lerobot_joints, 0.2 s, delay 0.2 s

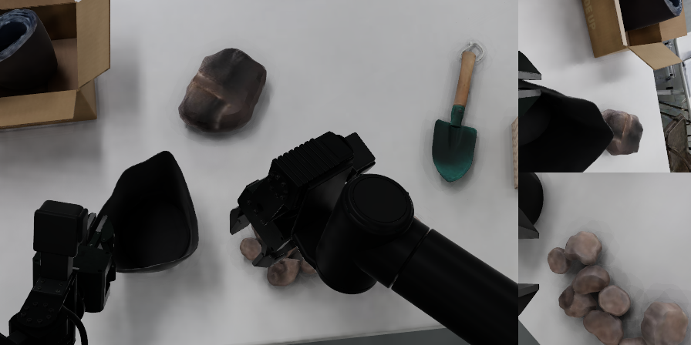R joints -48 -13 64 -73 -156 -14 -76, 440 38 72, -15 32 -94, -84 -54 -5, 44. L joints 4 33 -6 -128 50 62 27, 446 228 137, 72 -11 -69, -19 -98 -4, 10. Camera 217 37 1031, 31 -1 -95, -4 -100 0
{"right_j1.pos": -48.0, "right_j2.pos": -13.1, "right_j3.pos": 64.4, "right_j4.pos": -72.6, "right_j5.pos": -156.4, "right_j6.pos": -14.4, "right_j7.pos": -75.8, "right_grip.pos": 41, "left_j1.pos": 3.9, "left_j2.pos": 32.9, "left_j3.pos": -6.0, "left_j4.pos": -128.1, "left_j5.pos": 49.8, "left_j6.pos": 62.0, "left_j7.pos": 27.2, "left_grip.pos": 9}

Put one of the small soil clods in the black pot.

{"right_j1.pos": -51.7, "right_j2.pos": -10.3, "right_j3.pos": 69.7, "right_j4.pos": -59.6, "right_j5.pos": -159.8, "right_j6.pos": -1.9, "right_j7.pos": -71.6, "right_grip.pos": 42, "left_j1.pos": 3.0, "left_j2.pos": 31.8, "left_j3.pos": -11.6, "left_j4.pos": -132.2, "left_j5.pos": 45.7, "left_j6.pos": 64.6, "left_j7.pos": 34.1, "left_grip.pos": 0}
